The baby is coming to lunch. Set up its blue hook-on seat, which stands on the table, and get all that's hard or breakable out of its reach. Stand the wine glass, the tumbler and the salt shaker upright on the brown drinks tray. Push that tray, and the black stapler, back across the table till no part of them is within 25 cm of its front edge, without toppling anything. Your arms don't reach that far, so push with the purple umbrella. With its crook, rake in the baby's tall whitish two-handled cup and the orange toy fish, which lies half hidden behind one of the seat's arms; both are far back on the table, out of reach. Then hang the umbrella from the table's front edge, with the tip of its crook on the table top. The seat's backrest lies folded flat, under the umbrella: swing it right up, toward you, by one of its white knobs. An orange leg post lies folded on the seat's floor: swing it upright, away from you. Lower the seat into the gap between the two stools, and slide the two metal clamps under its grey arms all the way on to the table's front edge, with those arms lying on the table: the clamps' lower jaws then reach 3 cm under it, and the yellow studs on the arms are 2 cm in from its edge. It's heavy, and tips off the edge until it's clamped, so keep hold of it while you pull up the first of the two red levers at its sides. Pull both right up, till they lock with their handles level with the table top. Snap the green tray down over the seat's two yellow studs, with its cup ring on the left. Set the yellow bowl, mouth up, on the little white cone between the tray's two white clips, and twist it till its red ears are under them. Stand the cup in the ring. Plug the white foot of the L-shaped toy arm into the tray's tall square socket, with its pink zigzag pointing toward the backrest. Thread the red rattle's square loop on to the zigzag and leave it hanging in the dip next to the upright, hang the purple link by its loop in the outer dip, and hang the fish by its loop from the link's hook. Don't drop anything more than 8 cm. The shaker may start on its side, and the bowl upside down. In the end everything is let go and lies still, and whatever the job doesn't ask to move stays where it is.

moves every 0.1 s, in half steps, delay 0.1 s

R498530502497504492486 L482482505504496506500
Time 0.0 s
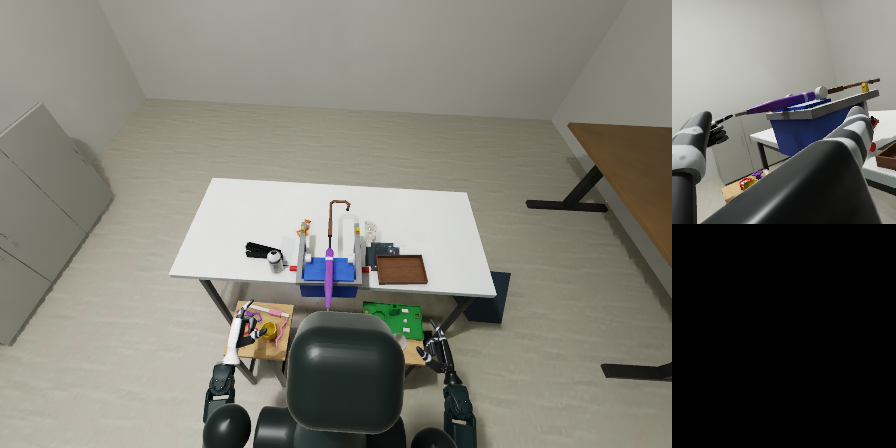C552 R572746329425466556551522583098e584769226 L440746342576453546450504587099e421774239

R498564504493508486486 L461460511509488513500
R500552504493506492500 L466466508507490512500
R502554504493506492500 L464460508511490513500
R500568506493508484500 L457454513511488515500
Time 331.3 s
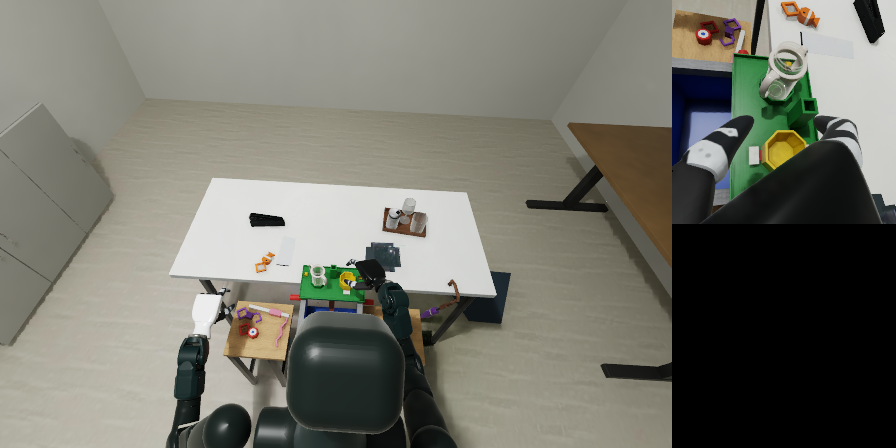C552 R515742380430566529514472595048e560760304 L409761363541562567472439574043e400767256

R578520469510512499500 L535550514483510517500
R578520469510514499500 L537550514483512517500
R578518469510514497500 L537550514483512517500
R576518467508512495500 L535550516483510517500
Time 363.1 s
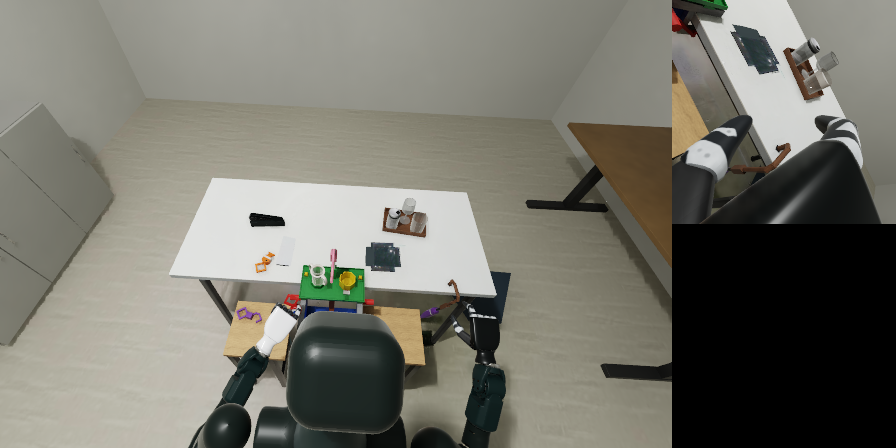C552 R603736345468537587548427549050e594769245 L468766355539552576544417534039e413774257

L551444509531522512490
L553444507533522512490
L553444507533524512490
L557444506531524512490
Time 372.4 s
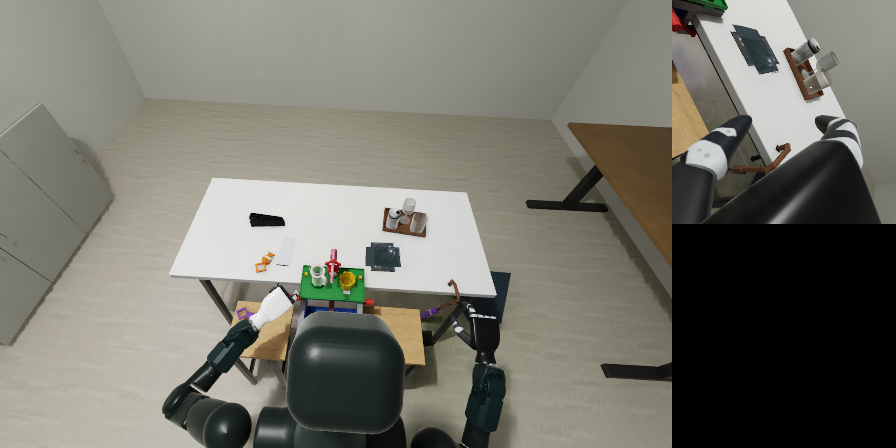C552 R603736345468537587548427549050e594769245 L459768370534562570567431529046e393760279

L458540501480484503500
L456542501478484503500
L448548501474482504500
L454538503480486503500e482482501
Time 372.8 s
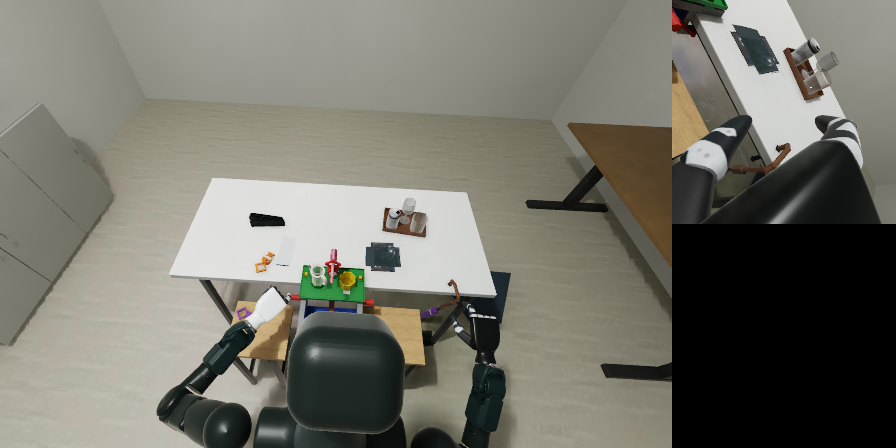C552 R603736345468537587548427549050e594769245 L451776370526574563564438546046e391758277

L454538503480484503500e480480503
L446544508476482504500
L460534507482486503500
L458532507482486505500
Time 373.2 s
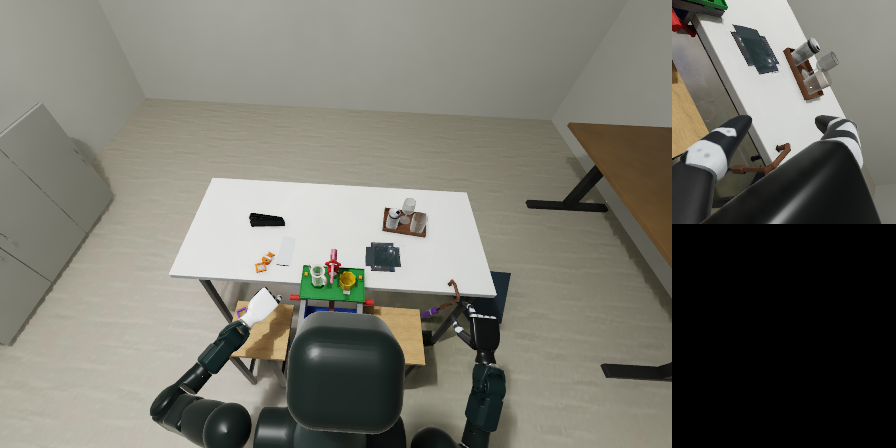C552 R603736345468537587548427549050e594769245 L441785370518583552558448563046e388755277

L452540505478482503500
L456534507482484503500
L456536507480486503500e489484515
L450540507476484502500e489480521
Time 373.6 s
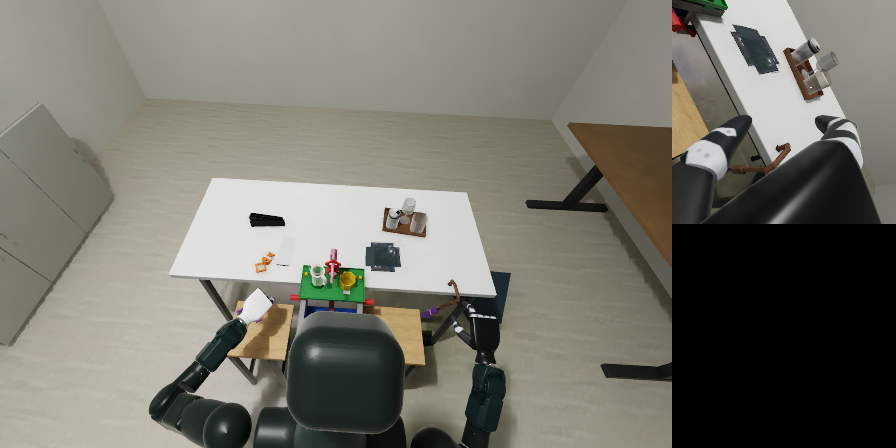C552 R603736345468537587548427549050e594769245 L434792370512590541552459575046e387754278

L452532509482486505500
L456534507482484505500
L454542505476482504500
L458536507480486503500
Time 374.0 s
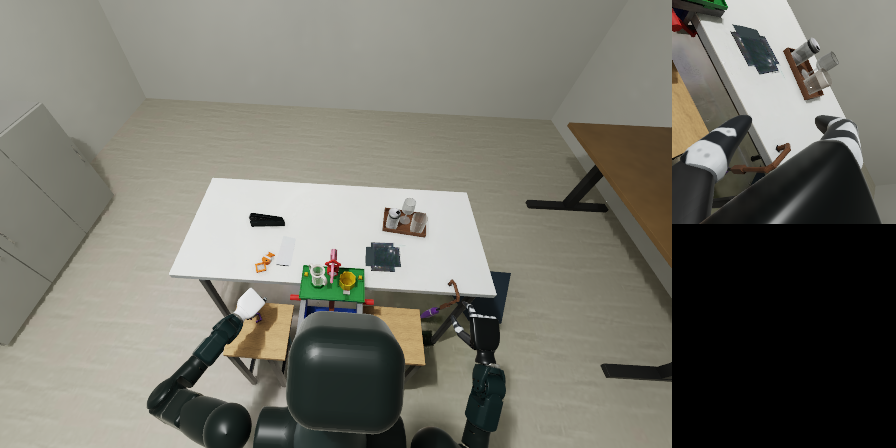C552 R603736345468537587548427549050e594769245 L424799370506596528543472586045e386752281

L464530508484488501500
L468528506484488501500e496484524
L468526506486490503500e494482524
L472518508490492505500
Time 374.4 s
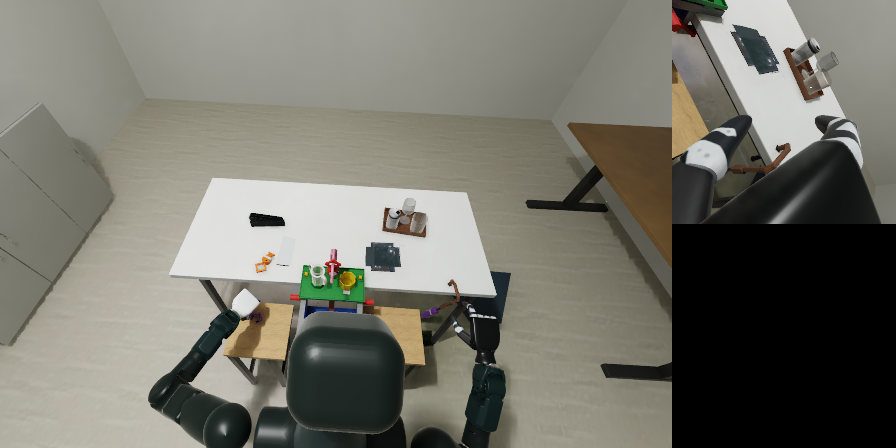C552 R603736345468537587548427549050e594769245 L417806370504599516536484592045e386751284

L476514508492492503500
L484514505492494501500
L488512505494494500500
L490510505494496502500
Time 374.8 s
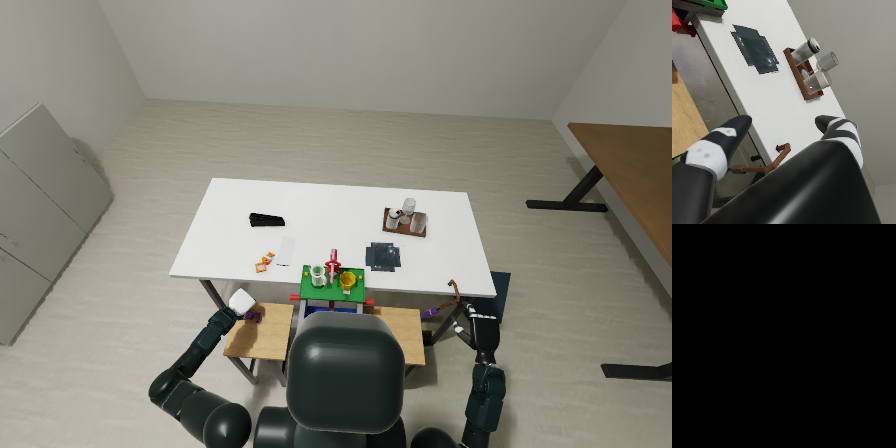C552 R603736345468537587548427549050e594769245 L412809371501599510531490595045e386749287

L492512505494496500500e497488516
L492512505494496500500e497488516
L490508505
L490502507
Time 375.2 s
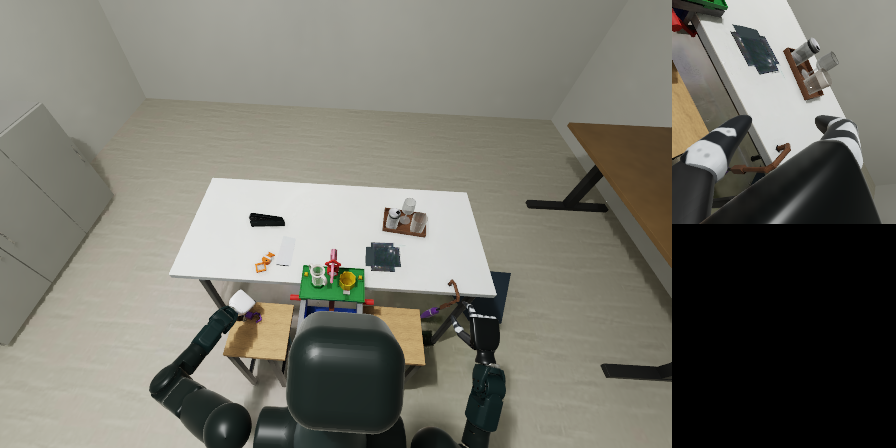C552 R603736345468537587548427549051e594769245 L412812370501600505529495596045e386748289

L496500504
hold
hold
hold
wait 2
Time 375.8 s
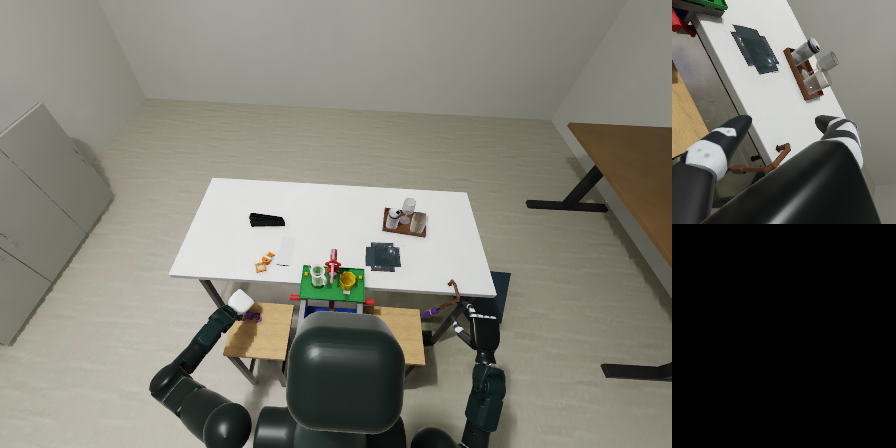C552 R603736345468537587548427549051e594769245 L411812371501600505529495596045e386748290

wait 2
L502516502
L502530504
L504534502
L508524499
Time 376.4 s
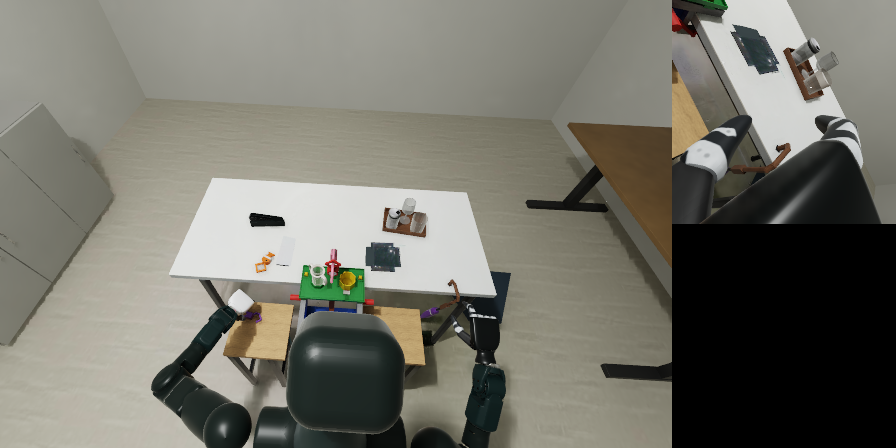C552 R603736345468537587548427549051e594769245 L410815371501600506528494596045e387749290

L506518502
L504516502
L504518500
L504518500e503498508
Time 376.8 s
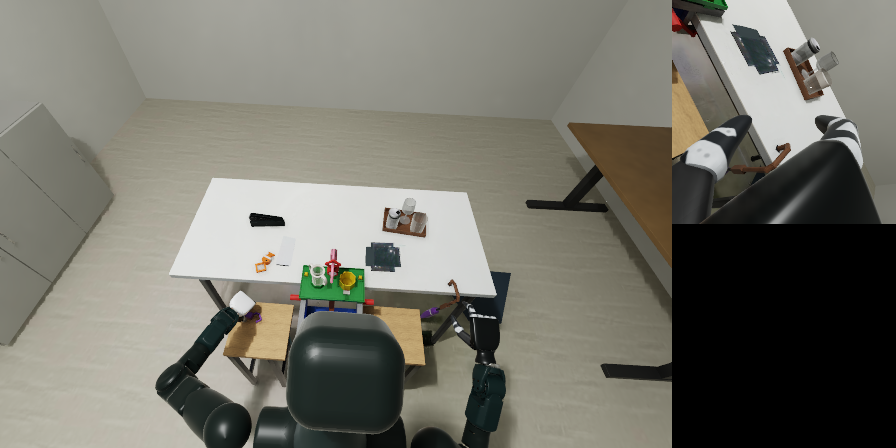C552 R603736345468537587548427549051e594769245 L410818372501600506528494596045e389750291

L504518500e503498510
L504516500
L502510502
L502506500
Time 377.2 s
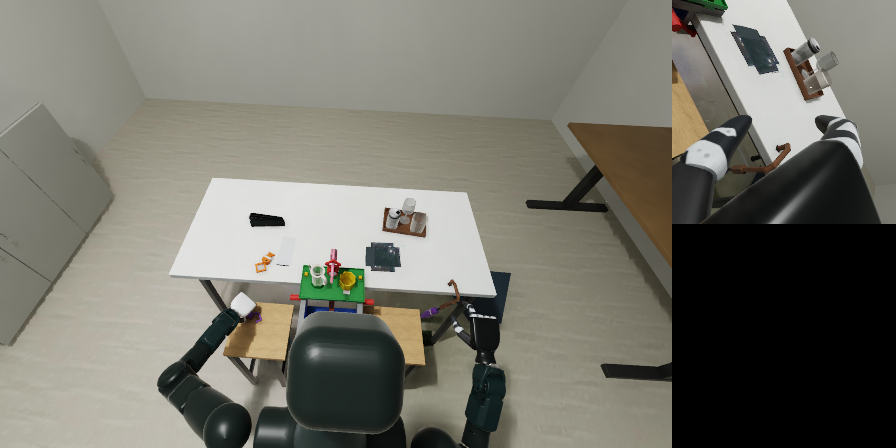C552 R603736345468537587548427549051e594769245 L411821372500600506528494596045e389750292

L504502500
L504502500500502500468
L504502500500502500468
L504502500500500500492
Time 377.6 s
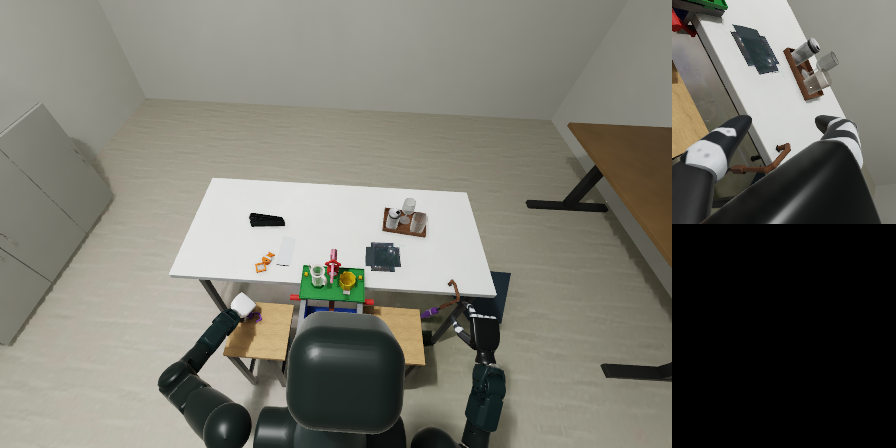C552 R603736345468537587548427549051e594769245 L411822372500600506528494596023e390750292

L502500500500500500493
L504500500500500500493
hold
hold
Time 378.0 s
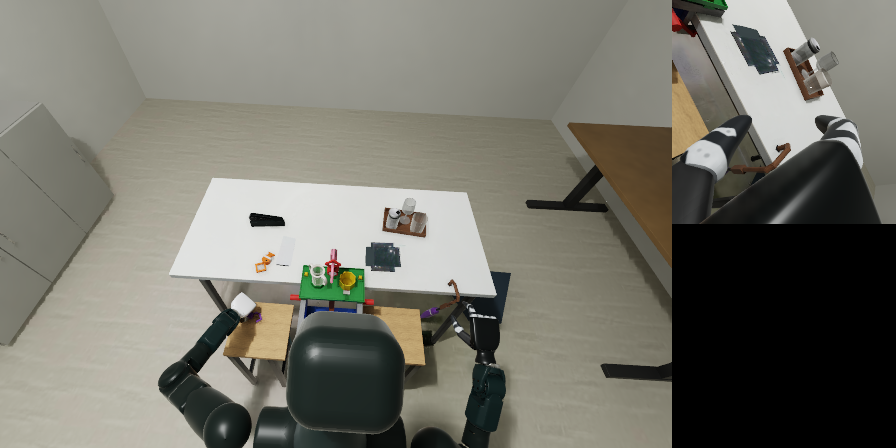C552 R603736345468537587548427549051e594769245 L411822372500600506528494596023e389750292

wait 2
L498476500
L496448500
L500430504504502500490
L497424510506502502490
L517414515515508509490
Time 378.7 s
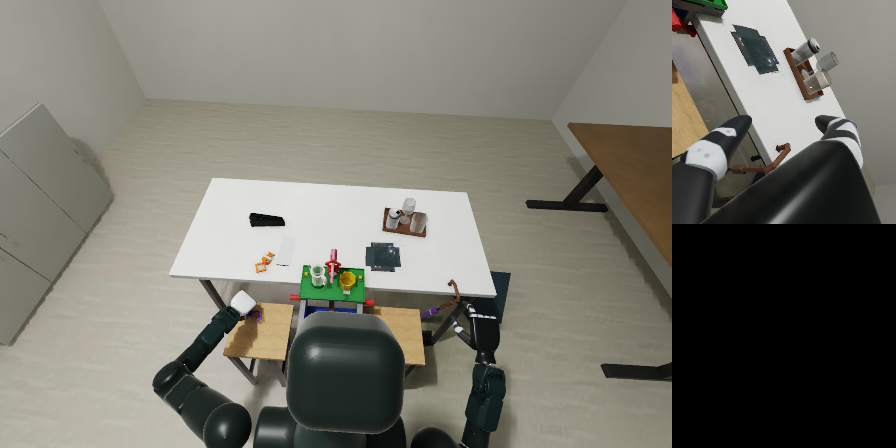C552 R603736345468537587548427549051e594769245 L412814371500600505529495596023e387747291

L533402520523516515490
L553392521527520516490
L555392518527520516490
L563394512529522516490
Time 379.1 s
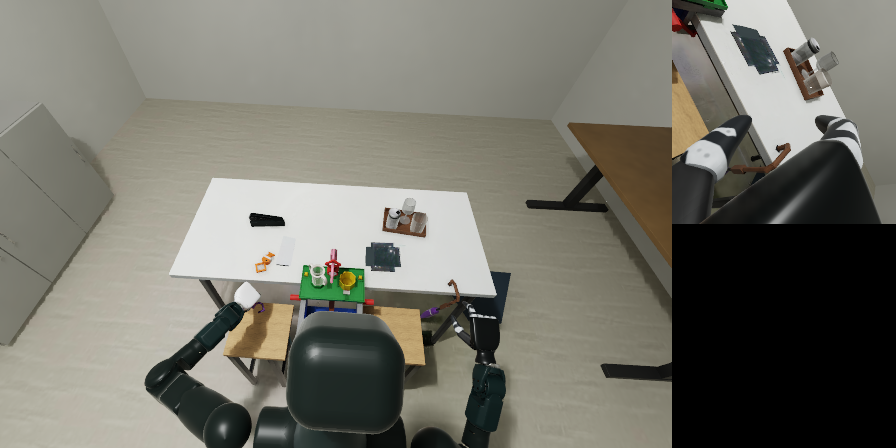C552 R603736345468537587548427549051e594769245 L418796375491598519539486591023e384743292

L563396508529522518490
L568408500527522518490
L570414495527522516490
L571422489527522516490
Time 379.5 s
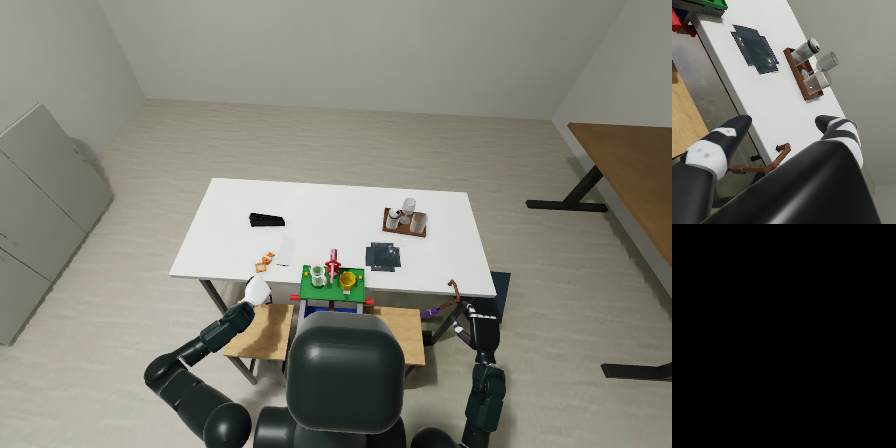C552 R603736345468537587548427549051e594769245 L430777376482590539553475581023e384741295

L573424487529524518490
L577434481527524516490
L575440477527524516490
L572450473527522518490
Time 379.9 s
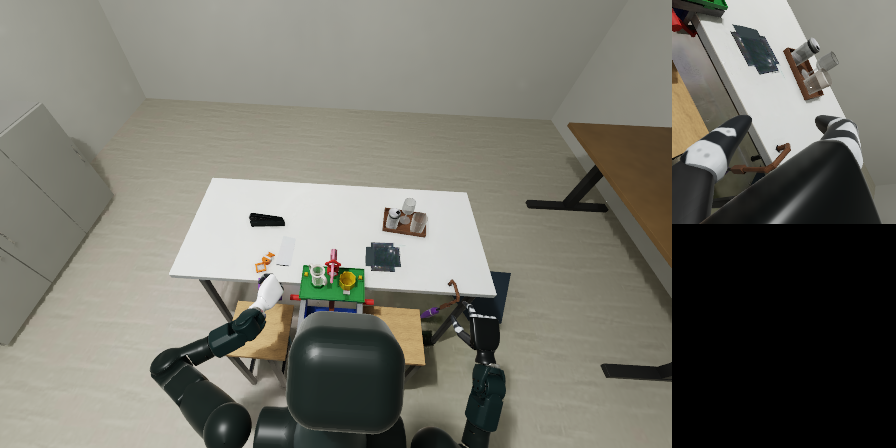C552 R603736345468537587548427549051e594769245 L442763374478577559567468567023e386741299

L572456469525522518490
L574466465525524518490
L570470465527524518490
L566480464523522519490
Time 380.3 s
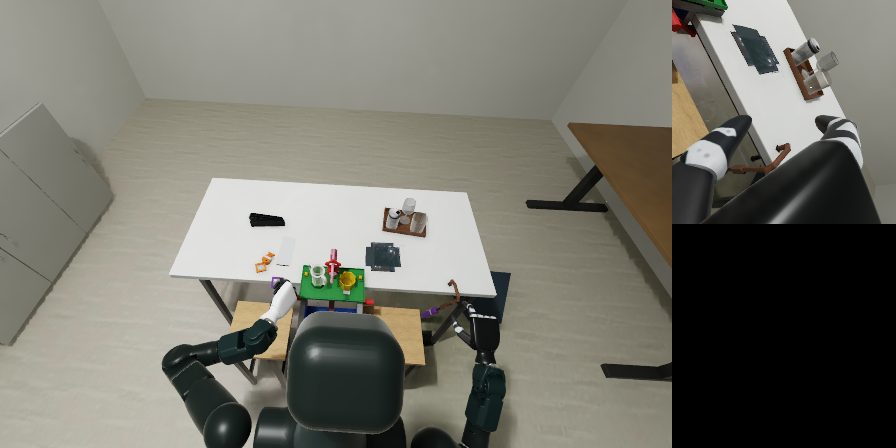C552 R603736345468537587548427549051e594769245 L455754369478560577580467549023e391744303

L566484464523522519490
L566486466525522518490e524500525
L564490466525522518490e520494531
L562492468523522521490
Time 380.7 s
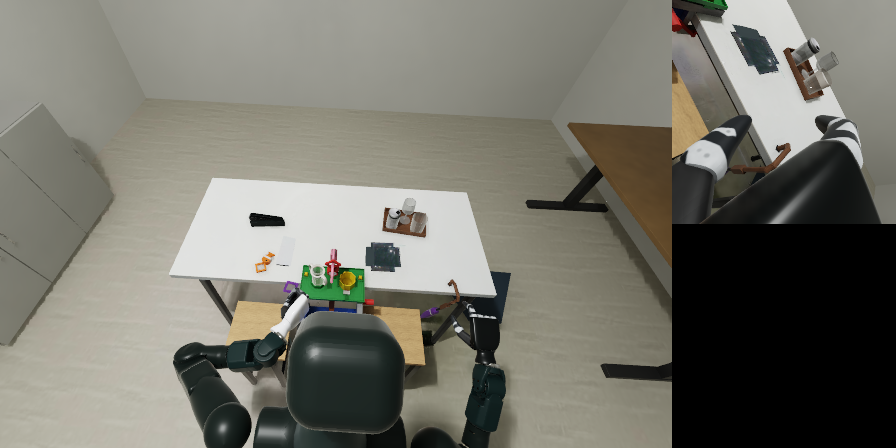C552 R603736345468537587548427549051e594769245 L467750363482542589590471532023e396747306

L560492472523522521490
L562488474525522520490
L563486476525522520490e531478548
L563480484525522520490e532462560
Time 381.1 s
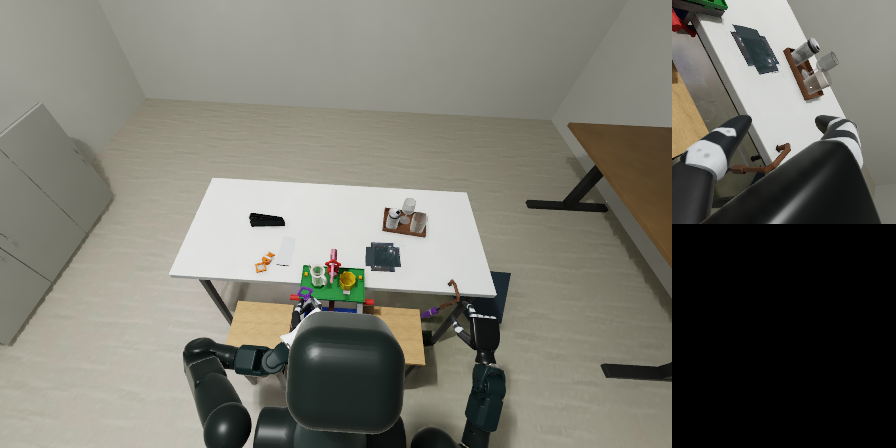C552 R603736345468537587548427549051e594769245 L479747358491523597597479514023e401747310

L562468492530522522490
L564454500530520522490
L565446508528520522490e543434571
L555446510523518517490e539424570
